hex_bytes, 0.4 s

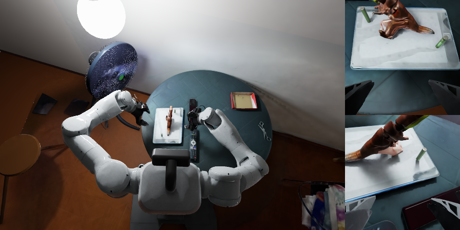R 115 1160 559, -44 83 34, 39 -17 91, 78. L -148 1158 572, 50 87 -2, -4 0 -100, 79. Camera 1251, 1 89 46, 100 -1 0

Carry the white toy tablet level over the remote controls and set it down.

done
